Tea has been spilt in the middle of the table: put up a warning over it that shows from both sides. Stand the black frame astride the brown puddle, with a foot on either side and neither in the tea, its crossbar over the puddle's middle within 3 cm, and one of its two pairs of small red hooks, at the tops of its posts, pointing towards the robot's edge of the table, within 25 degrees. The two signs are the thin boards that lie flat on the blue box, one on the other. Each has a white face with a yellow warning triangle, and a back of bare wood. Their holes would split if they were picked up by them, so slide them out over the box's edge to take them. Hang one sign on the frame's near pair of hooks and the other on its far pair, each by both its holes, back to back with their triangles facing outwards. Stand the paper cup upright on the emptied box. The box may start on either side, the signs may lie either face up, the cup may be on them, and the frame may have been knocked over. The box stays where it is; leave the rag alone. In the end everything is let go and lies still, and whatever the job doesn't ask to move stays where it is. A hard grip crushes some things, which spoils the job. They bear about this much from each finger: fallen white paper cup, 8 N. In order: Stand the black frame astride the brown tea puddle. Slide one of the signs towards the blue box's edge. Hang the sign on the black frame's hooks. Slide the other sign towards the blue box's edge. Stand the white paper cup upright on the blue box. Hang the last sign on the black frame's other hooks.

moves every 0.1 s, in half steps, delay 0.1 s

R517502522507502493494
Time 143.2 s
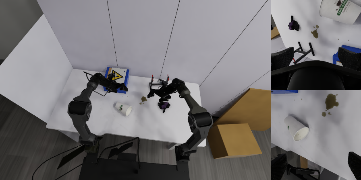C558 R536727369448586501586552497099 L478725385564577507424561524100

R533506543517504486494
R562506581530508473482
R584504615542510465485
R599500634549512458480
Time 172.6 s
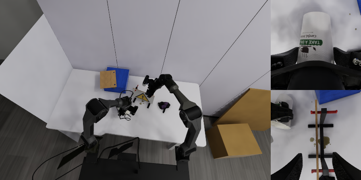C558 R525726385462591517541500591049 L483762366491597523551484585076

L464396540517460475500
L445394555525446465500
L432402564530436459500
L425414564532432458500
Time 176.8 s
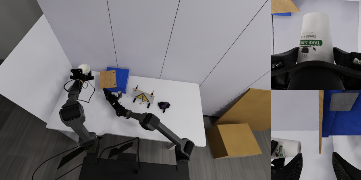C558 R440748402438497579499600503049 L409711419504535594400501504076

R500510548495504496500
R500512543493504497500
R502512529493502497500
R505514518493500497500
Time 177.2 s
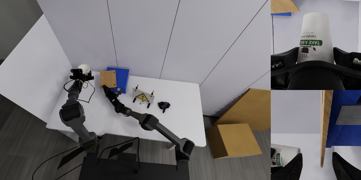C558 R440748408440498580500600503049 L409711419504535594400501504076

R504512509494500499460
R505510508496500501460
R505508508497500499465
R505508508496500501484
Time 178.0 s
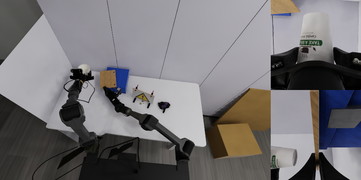C558 R440749409439500580500600500005 L409711419504535594400501504076

hold
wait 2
R503474493501500497496
R503448483502498496496
R519414485514498481496
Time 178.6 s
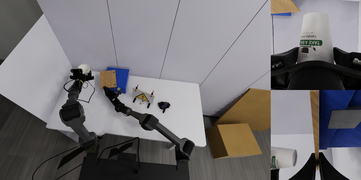C558 R441748408439504579504600498005 L409711419504535594400501504076

R533380493526496471496
R551354491542492451496
R566344488552490437496
R588358478557488427496
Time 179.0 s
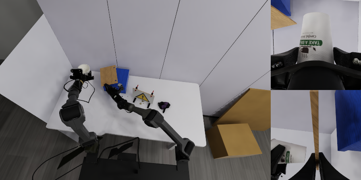C558 R447730407436506577524596513005 L409711419504535594400501504076

R599376469557486422496
R618398466555488423496
R631414467552490426496
R643430466551494431496 L526504514502504499500
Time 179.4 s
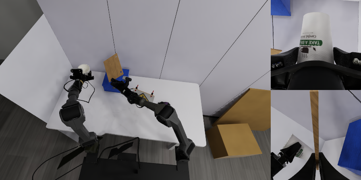C558 R470709403434513574561567542005 L409712419504535594400501504076

R648442468548496435496 L552506528502510499500
R652454465546498439496 L593514544502516499500
R655464466545498442496 L622518554504520499500
R655476466544500443496 L638524553503522501500
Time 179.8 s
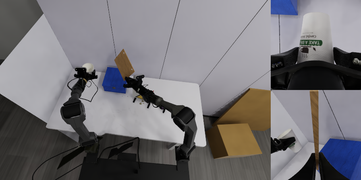C558 R494702399438517576576537554005 L421713425512533594401502512076

R656484468542500444496 L643530547501520502500
R656494468543500445496 L644534537498518501500
R655500470543500445496 L643538529497518502500
R649516479544496440496 L622548518497514502500
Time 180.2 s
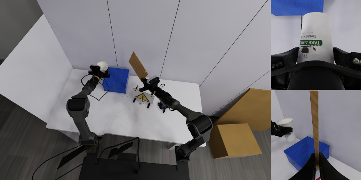C558 R526702395447520582583494555005 L449720433525533591403502526076

R644532490544494436496 L600554511497512502500
R619560513542482429496 L558556505498506501500
R596584533541474423496 L527548501
R556610549539462424496 L510532501
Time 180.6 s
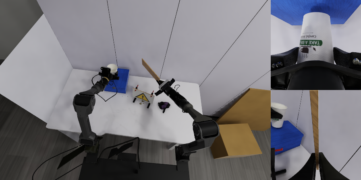C558 R548713399449524583567450555005 L458728434528534590404502529076

R528626558539456424496 L505528497
R503620553538458437496 L506518494
R492612543534460447496 L506512494
R484588523524472468496 L506508494
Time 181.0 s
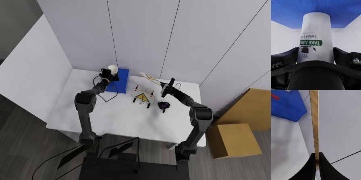C558 R551735408442530576531422555005 L458730434528533590404502529076

R480566506518480484496 L506506494
R480540494509488496496 L506508494498502501524
R481520493507494503496 L506508494498502501524
R485506495504496507496 L506506494498502501513
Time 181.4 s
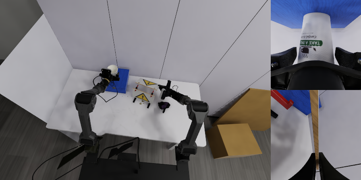C558 R550742408439531573522417552005 L458731434528534590404502529099

R485500495502498506496 L504504495
R486500493500498507496 L503502498
R486500493500498507496
R487500492499498506496
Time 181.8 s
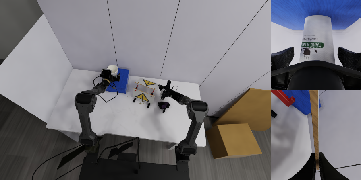C558 R550742408440530574522417551005 L459731433528534590404502530099

R487502492499498506496
R490502492499498506496
R491502494
R493502497
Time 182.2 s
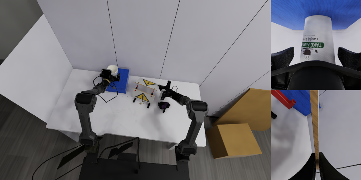C558 R550742408439529574524418552005 L459731433529534589405502530099

R496502498
hold
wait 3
R500506500 L489492479
R500514500497500499496 L480484458500498500500
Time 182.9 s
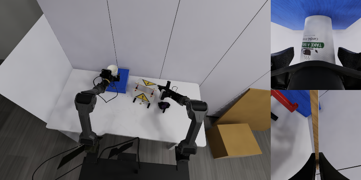C558 R549743407438528573524418552005 L459732433529535589405502530099

R500518500 L470470431
R500520500 L465458418
R499518498 L462454413
R499518498 L464456411
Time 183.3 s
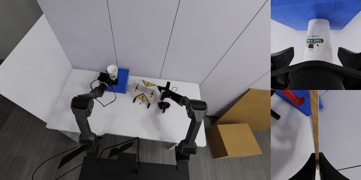C558 R549746407438530573524419553005 L455727418529535589405501530099

R499516498 L469464427
R501516497 L474470443
R500522493489500502496 L482480469
R501530487477500505496 L487486484
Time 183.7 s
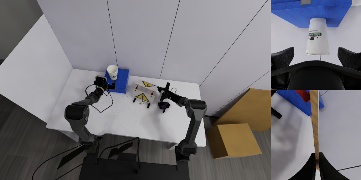C558 R549748407438529573526420554005 L452723409529535589405501531099

R499538479463500510496 L490490495
R496544476456500512496 L492492498
R495542474456498512496 L492494498
R495538474457498514496 L492494498
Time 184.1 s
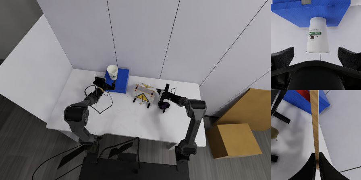C558 R546753402434538564533438571005 L452722409529534589405501531099

R495530474457500514496 L492496498
R494528473457500514496 L494496499
R494526468455500515496
R491522465453498516496
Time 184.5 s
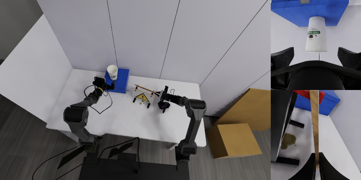C558 R544756397429544555538459583005 L451722409529534590405501530099

R490518459450498518496
R488516456450498518496
R488510460458498516496
R491506468467498512496
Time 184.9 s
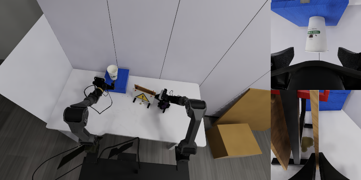C558 R541758390423549542542489590005 L451722409529534590405501530099

R498504482482498505496
R503502493493498500496
R504502499
R507502503
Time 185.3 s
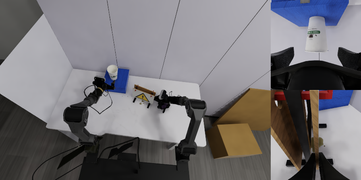C558 R540759388421549537542499591005 L451722409529534590405501530099

R507502503
R507502503
R505502504
R504502502
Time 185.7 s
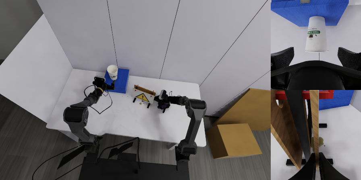C558 R540759388421550536541498591005 L451722409529534590405501530099

R504502502
R504502502
R504502502
R502502503
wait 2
R501502502500500500514
R501502502500500500512
R501500502500500500508
